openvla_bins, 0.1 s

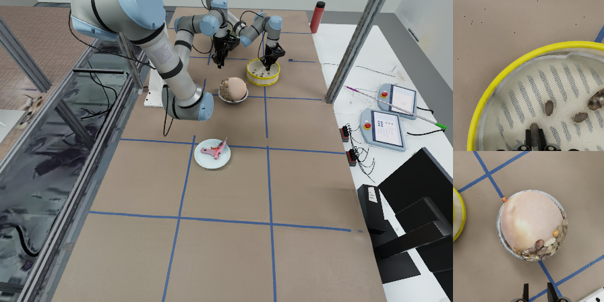R -31 -484 1306, 0 58 81, -56 67 -48, 27. L 280 -557 1562, 0 58 81, -90 36 -26, 12. Camera 995, 0 -58 -82

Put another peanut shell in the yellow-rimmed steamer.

128 128 128 128 128 128 80 128 126 126 128 128 128 1
